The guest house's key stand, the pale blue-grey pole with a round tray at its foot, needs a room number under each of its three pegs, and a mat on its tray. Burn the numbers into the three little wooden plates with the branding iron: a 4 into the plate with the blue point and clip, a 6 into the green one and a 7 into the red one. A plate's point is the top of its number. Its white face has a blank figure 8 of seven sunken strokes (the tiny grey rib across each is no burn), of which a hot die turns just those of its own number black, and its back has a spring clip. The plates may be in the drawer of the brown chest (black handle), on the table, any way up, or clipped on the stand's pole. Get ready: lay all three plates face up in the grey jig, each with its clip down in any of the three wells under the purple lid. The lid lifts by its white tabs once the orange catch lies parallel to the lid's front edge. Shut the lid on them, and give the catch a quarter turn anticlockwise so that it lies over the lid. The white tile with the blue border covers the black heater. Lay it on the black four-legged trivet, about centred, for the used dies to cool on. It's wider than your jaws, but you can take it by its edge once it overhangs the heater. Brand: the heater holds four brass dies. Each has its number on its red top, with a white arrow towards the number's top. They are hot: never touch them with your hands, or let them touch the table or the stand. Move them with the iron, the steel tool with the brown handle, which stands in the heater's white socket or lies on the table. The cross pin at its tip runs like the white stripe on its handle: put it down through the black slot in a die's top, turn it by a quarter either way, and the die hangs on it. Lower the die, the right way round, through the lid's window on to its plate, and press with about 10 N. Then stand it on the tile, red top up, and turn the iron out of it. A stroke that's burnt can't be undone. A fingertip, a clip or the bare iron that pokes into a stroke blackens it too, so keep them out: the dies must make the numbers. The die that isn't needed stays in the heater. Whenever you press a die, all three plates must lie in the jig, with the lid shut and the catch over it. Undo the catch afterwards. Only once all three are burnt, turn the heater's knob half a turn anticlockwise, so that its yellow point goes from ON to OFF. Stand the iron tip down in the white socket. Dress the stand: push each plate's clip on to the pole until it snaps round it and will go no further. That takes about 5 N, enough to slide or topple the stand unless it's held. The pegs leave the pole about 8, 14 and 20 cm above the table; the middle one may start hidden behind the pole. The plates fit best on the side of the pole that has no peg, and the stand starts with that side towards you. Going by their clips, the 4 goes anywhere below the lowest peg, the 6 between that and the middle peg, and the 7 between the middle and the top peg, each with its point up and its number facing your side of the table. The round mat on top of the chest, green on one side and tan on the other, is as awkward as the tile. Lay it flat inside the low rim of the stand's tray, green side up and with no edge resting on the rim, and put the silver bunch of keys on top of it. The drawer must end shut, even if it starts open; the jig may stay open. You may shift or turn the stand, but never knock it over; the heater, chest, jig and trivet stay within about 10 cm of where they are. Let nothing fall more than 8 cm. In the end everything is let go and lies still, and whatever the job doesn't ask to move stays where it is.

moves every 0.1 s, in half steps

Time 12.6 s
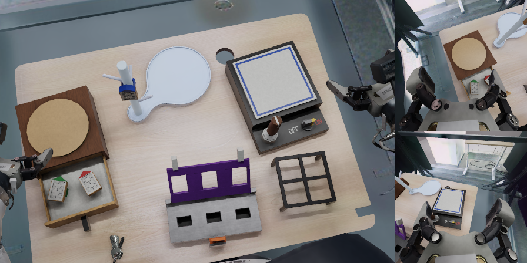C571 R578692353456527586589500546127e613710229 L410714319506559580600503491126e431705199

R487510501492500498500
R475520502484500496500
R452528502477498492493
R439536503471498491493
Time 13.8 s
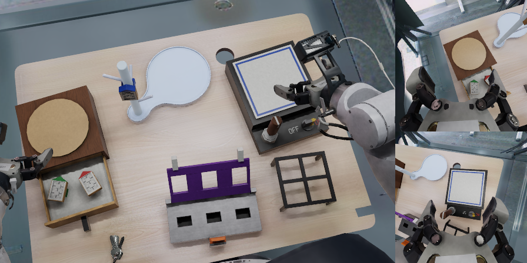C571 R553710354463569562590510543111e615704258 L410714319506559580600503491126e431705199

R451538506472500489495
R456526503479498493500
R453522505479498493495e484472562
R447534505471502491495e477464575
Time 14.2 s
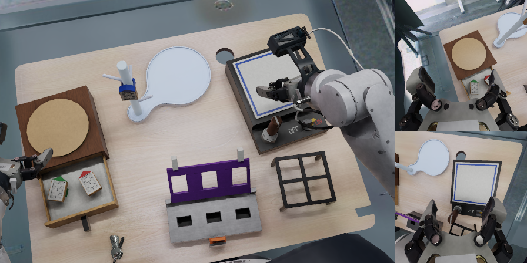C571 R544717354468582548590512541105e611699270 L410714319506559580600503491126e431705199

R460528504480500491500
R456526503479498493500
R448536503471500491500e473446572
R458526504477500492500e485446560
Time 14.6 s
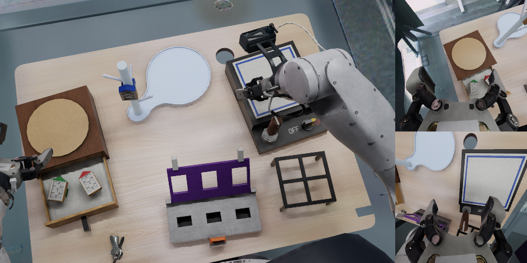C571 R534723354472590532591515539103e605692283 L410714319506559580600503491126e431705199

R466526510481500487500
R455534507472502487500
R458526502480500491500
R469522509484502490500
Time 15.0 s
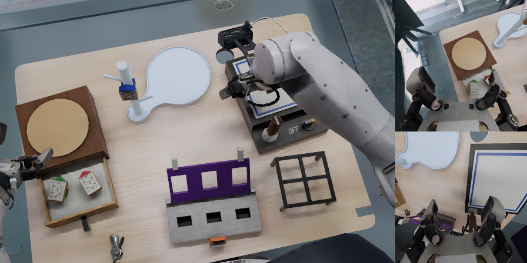C571 R527728355478596519592514537103e598684292 L410714319506559580600503491126e431705199

R464526503479502493500e451458539
R464526503480500491500
R482518508487502493500
R481514503489500495500
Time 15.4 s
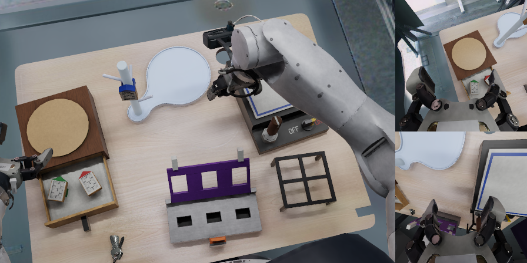C571 R520734355483598505593514534103e588678299 L410714319506559580600503491126e431705199

R483512502489500495500e471470517
R485510502491500496500e473470516
R492508506495500495500
R491508504495500497500
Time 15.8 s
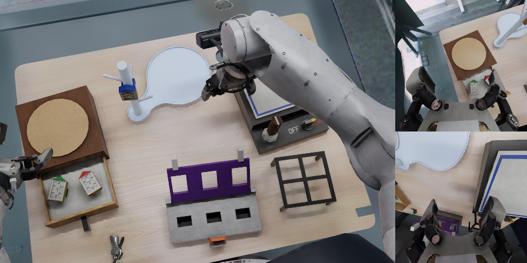C571 R517736356485599499593514533103e582673301 L410714319506559580600503491126e431705199

R487508501495500497500
R487510501493502496500e477474511
R490508499495500497500e483470510
R504502507
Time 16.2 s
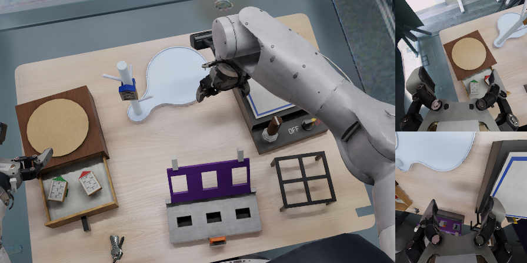C571 R515737355487599495594514532103e578670303 L410714319506559580600503491126e431705199

R503500503
hold
hold
R500506502
R500512502
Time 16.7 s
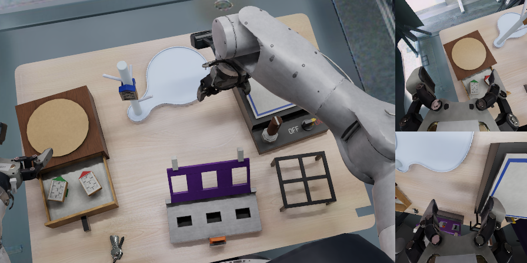C571 R515737356487599496594513532103e578670303 L410714319506559580600503491126e431705199

R500524500
R500532500
R508524502e501490502
R514514503e509482504
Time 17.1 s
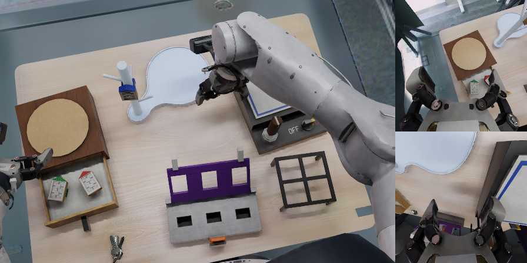C571 R515742356486599495593515532103e577670303 L410714319506559580600503491126e431705199

R533506515
R538502514
R540500514
R538500514
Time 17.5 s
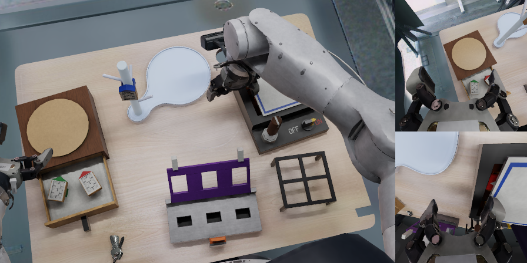C571 R522743358487599496594513533103e581668303 L410714319506559580600503491126e431705199

R525500508
R521500507e514480503
R521500507e513478505
R530500512
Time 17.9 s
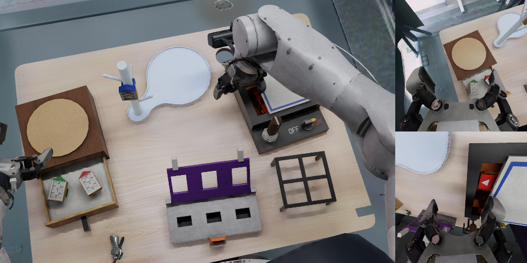C571 R525743359487599495593514533103e583666303 L410714319506559580600503491126e431705199

R521500507
R515500506
R515500506
R517502506
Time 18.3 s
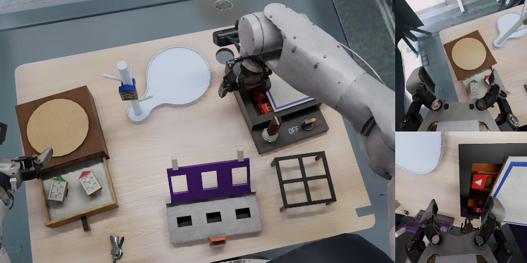C571 R528743361487599496593513533103e585665303 L410714319506559580600503491126e431705199

R519502507e508482502
R514500503e505480503
R513500505
R506500501
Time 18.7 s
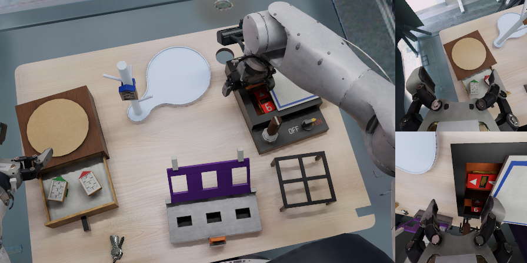C571 R530743361487599495594513532103e585663304 L410714319506559580600503491126e431705199

hold
hold
R501484502
R500468502
R509464498506492508493
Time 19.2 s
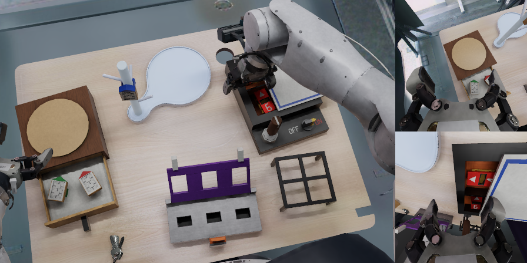C571 R530739361487599496593514534102e588662304 L410714319506559580600503491126e431705199

R518468492511482513493
R532480489515474514489
R530486487519470515493e581486475
R533490486521470514490e580488469
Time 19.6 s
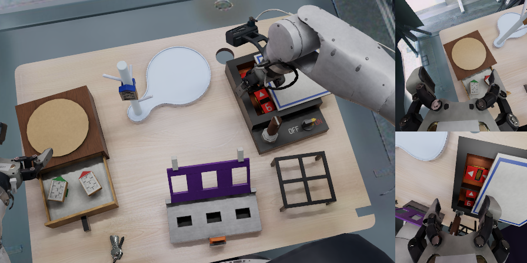C571 R536735360476597505583518552090e603660299 L410714319506559580600503491126e431705199

R537492485522470512493
R535494482521470514490
R537494483522472512493
R537494483522472510490
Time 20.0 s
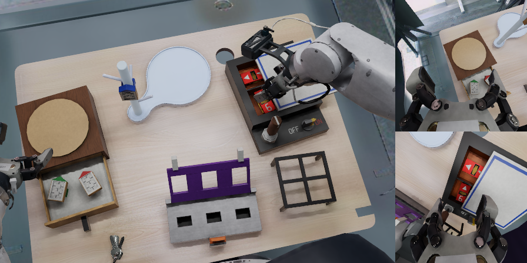C571 R543734358467593514571515569080e616659293 L410714319506559580600503491126e431705199

R535494482524472510493
R537496483524474510492
R538496481525474508495
R537496483525474508500
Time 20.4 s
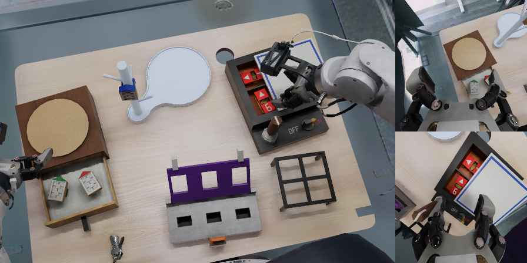C571 R550732355457587523554504584070e628659283 L410714319506559580600503491126e431705199

R535496482525474508500
R539498485527476507500
R539498485528476505500
R539502485528478505495
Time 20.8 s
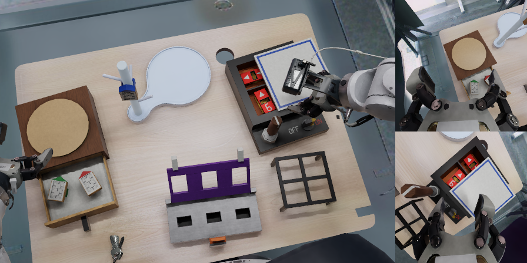C571 R558730353446577533535485592069e636658271 L410714319506559580600503491126e431705199

R538502487530478505495
R540508488528478503491
R541508492528480503493
R541510494530482504490
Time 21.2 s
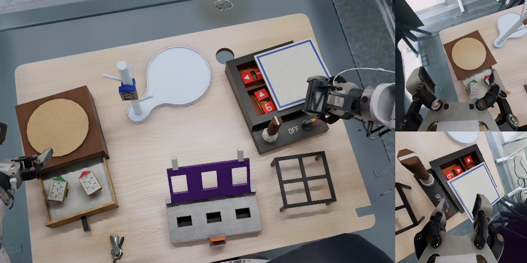C571 R565730351437567540521464591059e641658263 L410714319506559580600503491126e431705199

R545510495530482504493
R545512495531482502490
R546510497533486500493
R545510495533486500490
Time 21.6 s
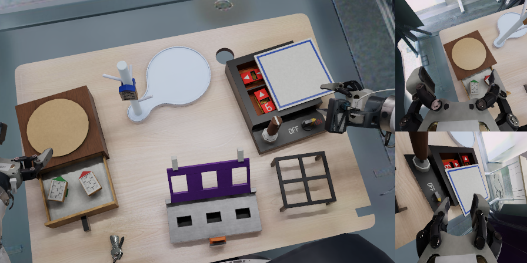C571 R573730351430554547510443581047e643657257 L410714319506559580600503491126e431705199

R543512492531486500493
R545512495531488500494
R545512495533488498500
R544514497535488499500
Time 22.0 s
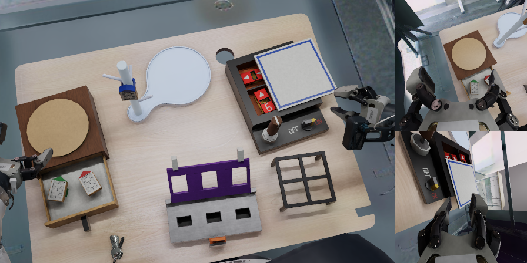C571 R581731350425541552503423564041e643658256 L410714319506559580600503491126e431705199

R544514497533490498500
R535520501534492496500
R527520507536492497500
R518528511534492496492
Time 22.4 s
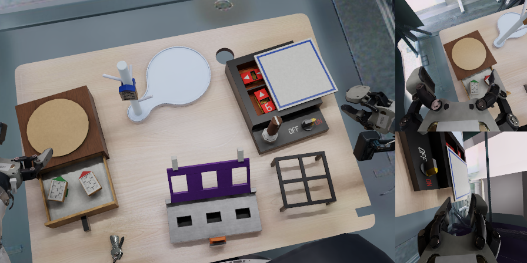C571 R587732351422528556499410544041e642660259 L410714319506559580600503491126e431705199

R514534518536492497492
R508534518532494498490e474550530
R504532516524498496494e476546521
R504520516519500499500
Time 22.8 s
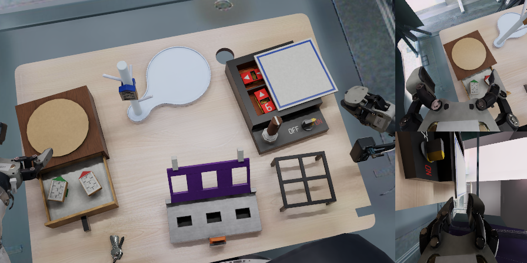C571 R589737355420516558496402521029e637668265 L410714319506559580600503491126e431705199

R501514511513498499500
R501512511513500499500
R501510511515500498500
R499512510515500498500
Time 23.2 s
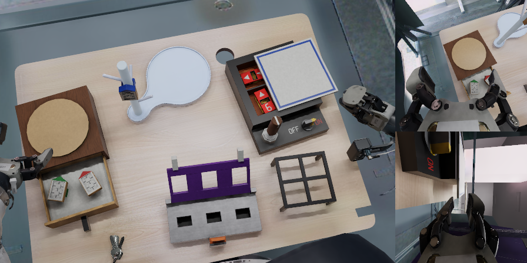C571 R589740357420510559495401509029e634673269 L410714319506559580600503491126e431705199

R501512513515500500500
R500510508508500500500
R501506504
hold
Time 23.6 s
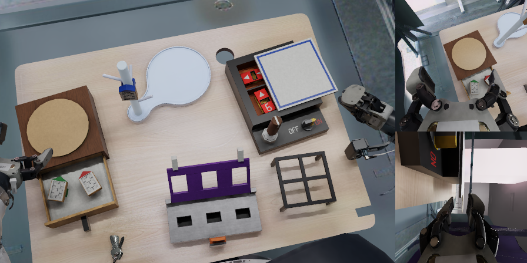C571 R589741358420507559494400504029e631677270 L410714319506559580600503491126e431705199

hold
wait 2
R490502506
R482504512
R478504515502498499494
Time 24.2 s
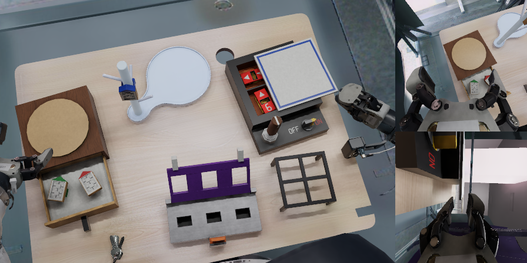C571 R587742359420507559495400504029e630677271 L410714319506559580600503491126e431705199

R480502515500498498494
R484500513
R487500509
R488504507e497512497
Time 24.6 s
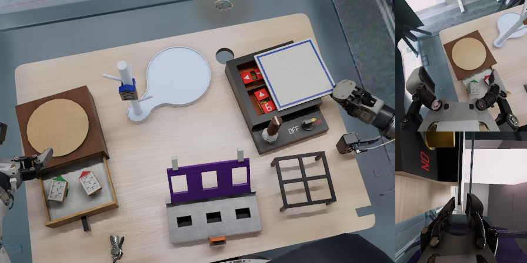C571 R584742362419507559494400504023e629678273 L410714319506559580600503491126e431705199

R486504507e495514497
R491500512
R489500510
R493500504500502500477
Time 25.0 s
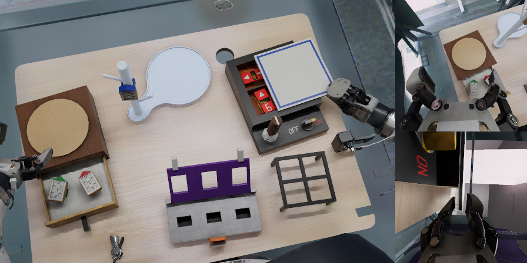C571 R581742364419507559494400504018e628680273 L410714319506559580600503491126e431705199

R500498502500500500477
R500500500500500500488
R502502500500500500494
R500504500500500500494
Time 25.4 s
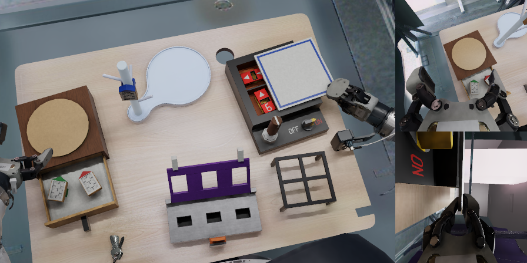C571 R581742364419506559494400503007e628680273 L410714319506559580600503491126e431705199

R500504498500500500494
hold
hold
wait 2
R500494500 L504508493494500500490
